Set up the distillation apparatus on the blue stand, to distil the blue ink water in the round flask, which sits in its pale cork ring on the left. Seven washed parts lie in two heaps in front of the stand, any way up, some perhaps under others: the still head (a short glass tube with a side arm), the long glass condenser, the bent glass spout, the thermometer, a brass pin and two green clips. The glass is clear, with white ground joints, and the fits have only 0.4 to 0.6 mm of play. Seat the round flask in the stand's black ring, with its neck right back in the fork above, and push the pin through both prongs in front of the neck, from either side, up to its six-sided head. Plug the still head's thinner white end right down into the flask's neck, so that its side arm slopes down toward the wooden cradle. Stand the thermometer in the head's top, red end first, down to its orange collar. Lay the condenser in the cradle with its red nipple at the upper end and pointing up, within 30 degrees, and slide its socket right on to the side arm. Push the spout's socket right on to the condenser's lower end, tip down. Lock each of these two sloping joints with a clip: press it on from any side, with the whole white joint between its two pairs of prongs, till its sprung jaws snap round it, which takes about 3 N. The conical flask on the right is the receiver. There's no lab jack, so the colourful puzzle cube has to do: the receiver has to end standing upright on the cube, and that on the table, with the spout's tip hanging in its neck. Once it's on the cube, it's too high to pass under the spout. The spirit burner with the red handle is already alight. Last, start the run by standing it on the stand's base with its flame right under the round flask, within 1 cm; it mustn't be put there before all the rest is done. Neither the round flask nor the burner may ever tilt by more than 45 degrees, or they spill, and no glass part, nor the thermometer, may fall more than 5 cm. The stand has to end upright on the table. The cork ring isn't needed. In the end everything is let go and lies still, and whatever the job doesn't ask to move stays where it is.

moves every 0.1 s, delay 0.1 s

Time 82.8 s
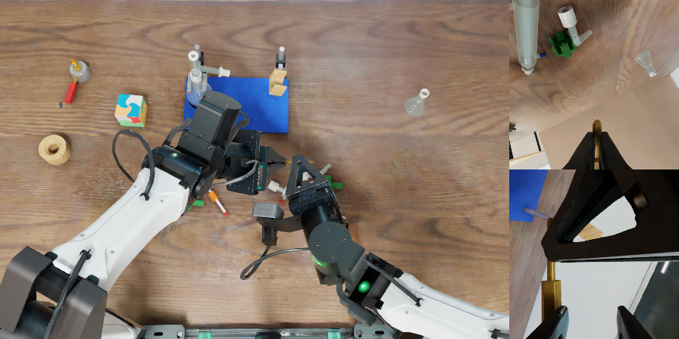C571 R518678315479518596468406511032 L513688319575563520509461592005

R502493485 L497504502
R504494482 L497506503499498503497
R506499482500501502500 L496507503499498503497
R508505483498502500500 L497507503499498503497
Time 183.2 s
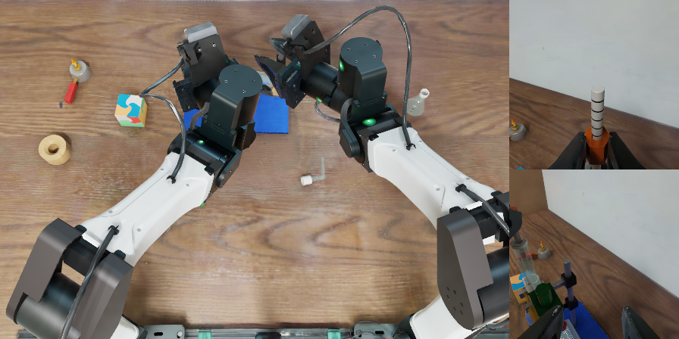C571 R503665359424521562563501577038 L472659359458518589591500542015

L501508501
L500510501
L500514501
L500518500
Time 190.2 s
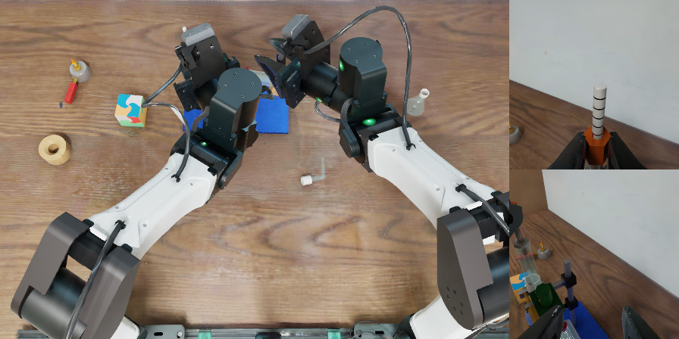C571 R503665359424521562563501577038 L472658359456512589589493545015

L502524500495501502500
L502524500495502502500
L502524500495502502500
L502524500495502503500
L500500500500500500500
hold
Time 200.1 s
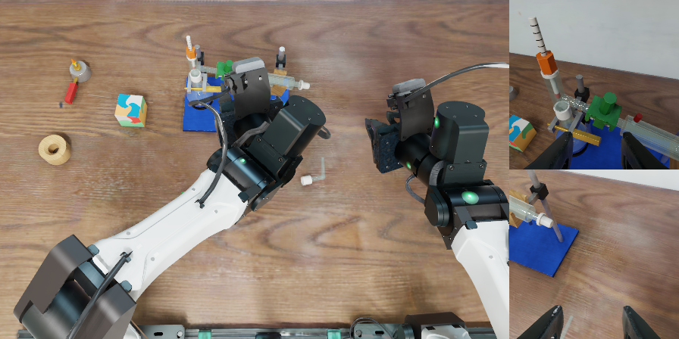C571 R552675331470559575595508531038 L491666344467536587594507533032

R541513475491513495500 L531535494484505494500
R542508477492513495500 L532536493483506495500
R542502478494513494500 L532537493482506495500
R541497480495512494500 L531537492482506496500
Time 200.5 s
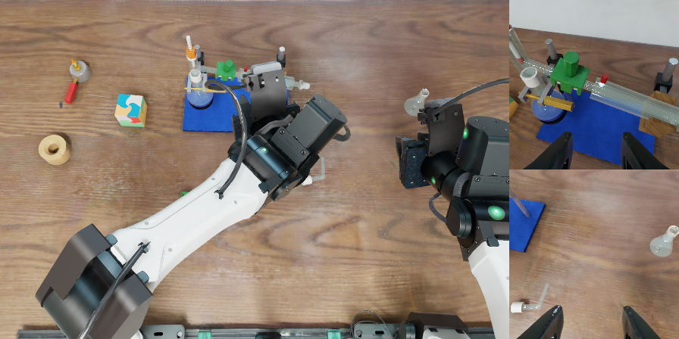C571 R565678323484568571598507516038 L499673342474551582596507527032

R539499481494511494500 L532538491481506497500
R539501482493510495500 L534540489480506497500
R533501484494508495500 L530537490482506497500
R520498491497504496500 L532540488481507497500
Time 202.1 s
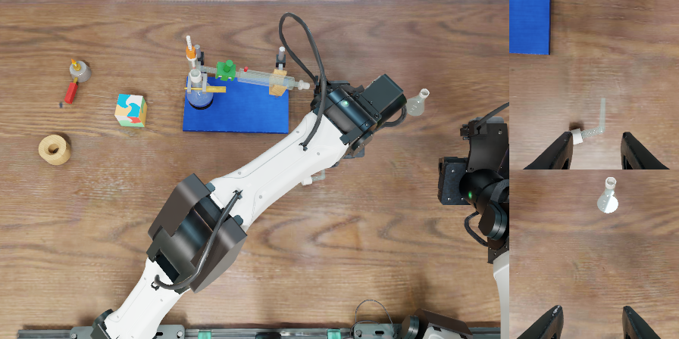C571 R582679314499577564600501499038 L533698332501595532600498501032

L514538487486507502500
L511535489488506502500
L503536491491505504500
L497534493493503505500
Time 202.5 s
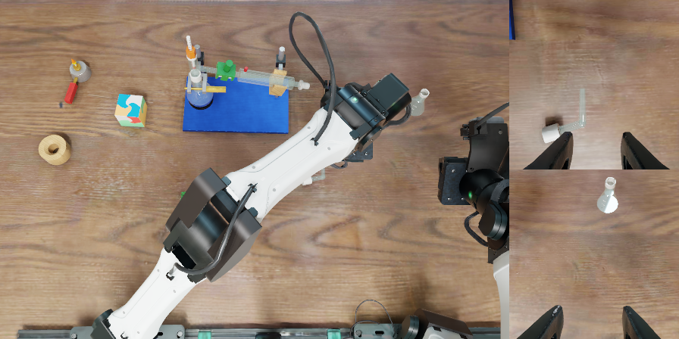C571 R582679314499577564600501499038 L538704330505597522600495498032

L493532496494502506500
L492534497495502507500
L491535497495502507500
L490535497495502507500
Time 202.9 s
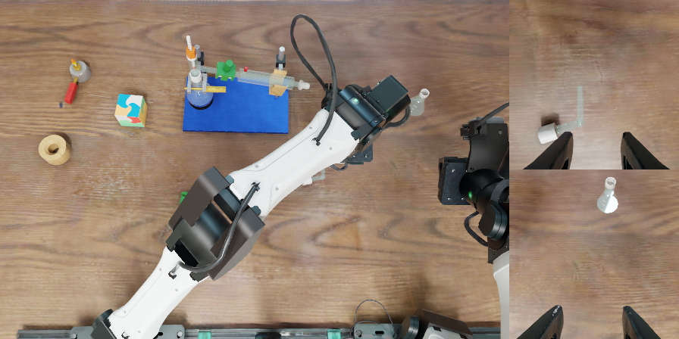C571 R582679314499577564600501499038 L539706330505598521600495497032

L488536497495501507500
L487537496494501508500
L486537495494501508500
L487534495494501508500
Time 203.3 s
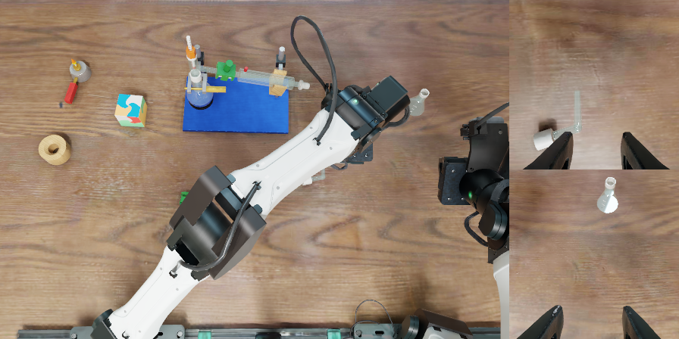C571 R582679314499577564600501499038 L539707331506597521600495497032

L487532494494501508500
L488531495494501508500
L488531495495501508500
L489526495495501506500
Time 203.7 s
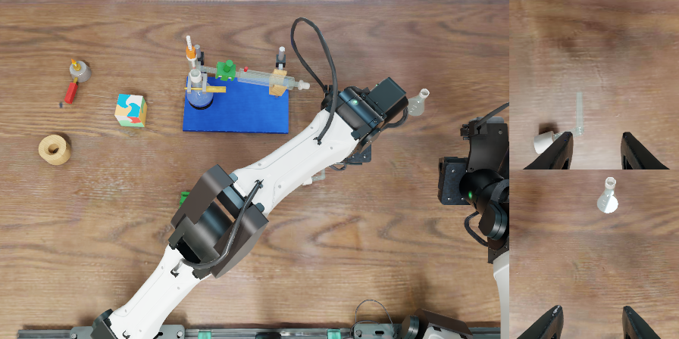C571 R582679314499577564600501499038 L538711331503598519600498497032

L491515496497501504500
L496505499
hold
hold
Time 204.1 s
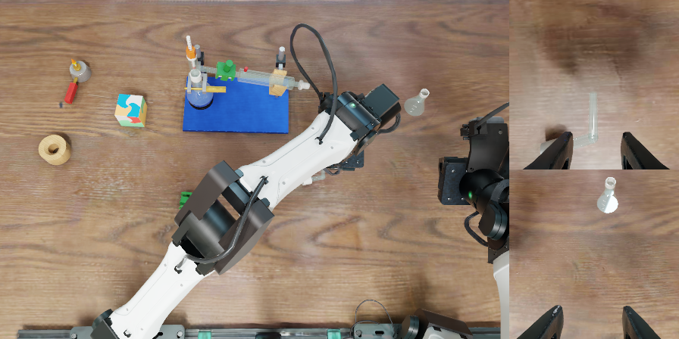C571 R582679314499577564600501499038 L536715330500599517600501497032

hold
L499503500
L499506501
L500506501
L501507503501499500500
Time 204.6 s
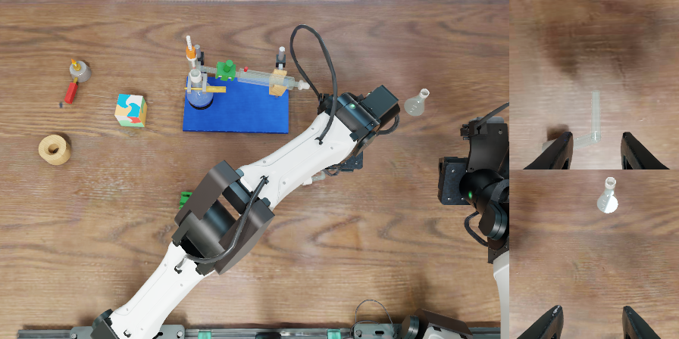C571 R582679314499577564600501499038 L535716329499599516600502496032

L501508503
L500508503
L499508503
L499508503501498500500
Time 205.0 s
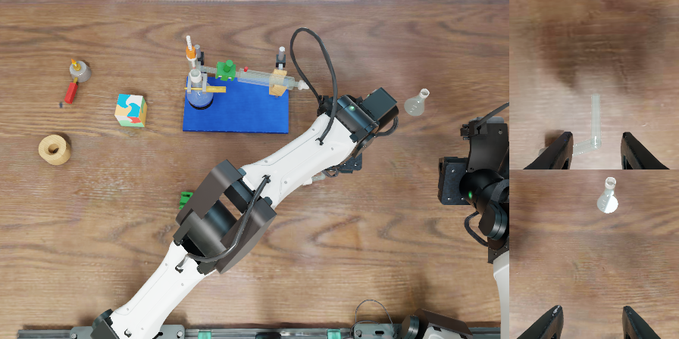C571 R582679314499577564600501499038 L535718329499599516600502496032

L499507503
L500508503
L500509504
L500508504
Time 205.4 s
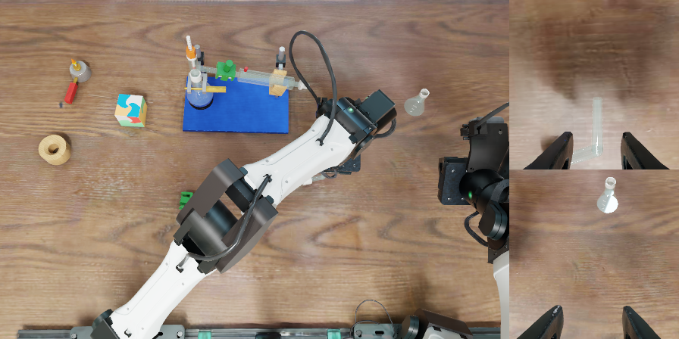C571 R582679314499577564600501499038 L535720330499599516600502496032

L500508504
L500508504
L500507504
L499508503
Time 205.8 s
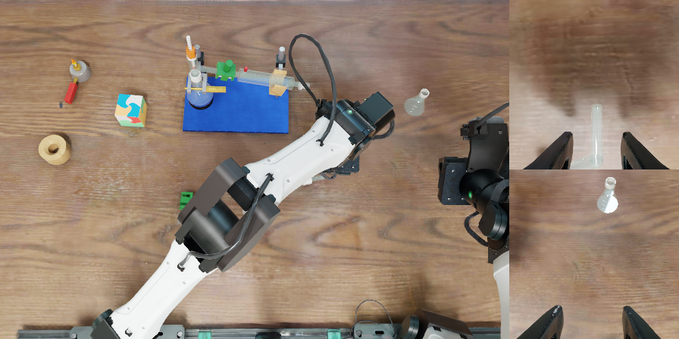C571 R582679314499577564600501499038 L535722330499599516600502497032

L500509503
L500508503
L500505503
L500503503
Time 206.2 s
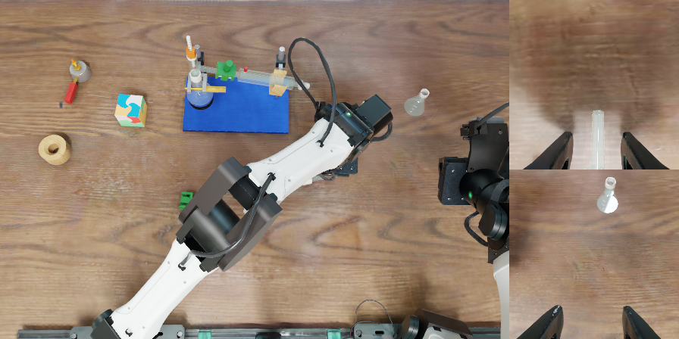C571 R582679314499577564600501499038 L535725330498599515600502497032

L500501503
L500501503
L500500503
L500500503
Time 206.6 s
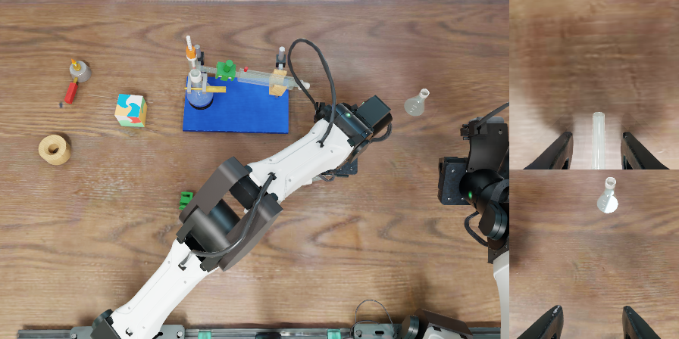C571 R582679314499577564600501499038 L535725330499599516600502497032

L500500502
hold
hold
hold
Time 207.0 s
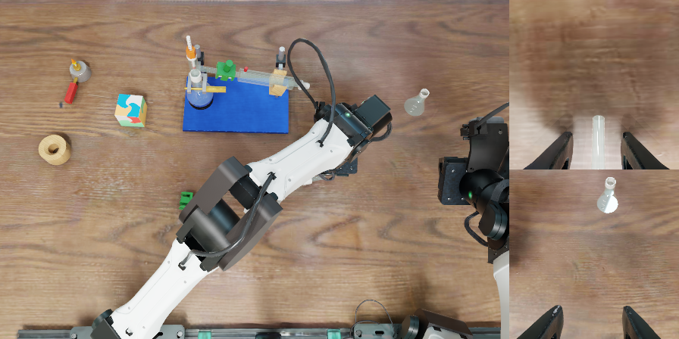C571 R582679314499577564600501499038 L535725330499599516600502497032

hold
hold
L500500500500499500469
L500500500500499500469
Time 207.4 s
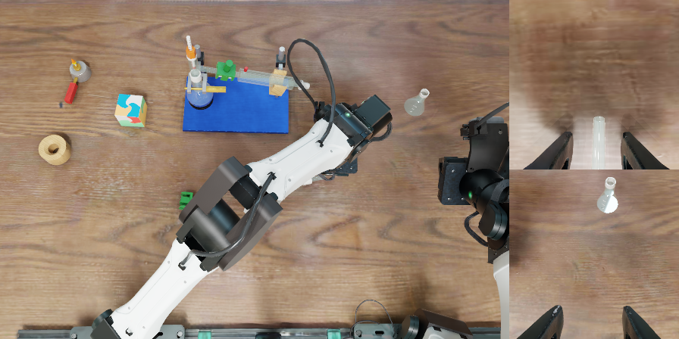C571 R582679314499577564600501499038 L535725331498599517600502498021

L500500500500500500491
L500500500500500500494
L500500500500500500494
L500500500500500500494
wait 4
R495506498500498501510 L504488503502500498494
R490511497499496503510 L508477507504500496494
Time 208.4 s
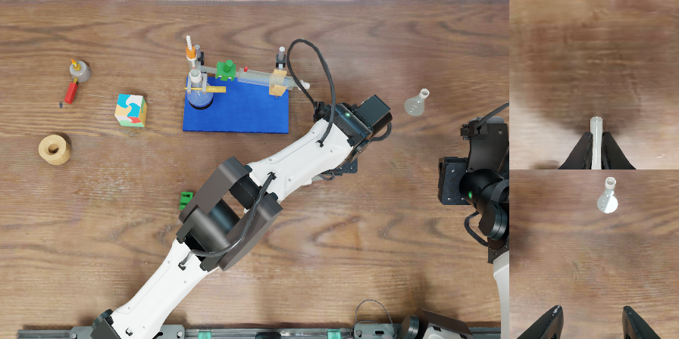C571 R582679314499577564600501499040 L535725331498599517600502498007

R480513495501489500506 L508473506504500496494
R472515492503482497500 L508470506503500496494
R468514490505477494500 L507463506503500496494
R467513490506474493500 L508458506504500495494
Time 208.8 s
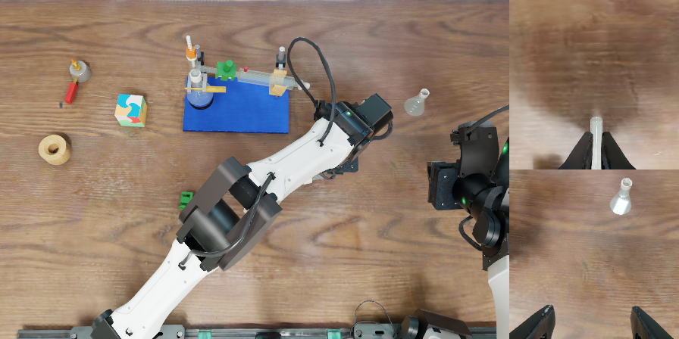C571 R577681313494575565600501509048 L535724331498599517600502498007

R467514490507474492500 L501460500501499495494
R467515489507473491500 L494461494499498495494
R467515489507474491500 L490458491496494490494
R467515489508474491500 L487456487494491486494
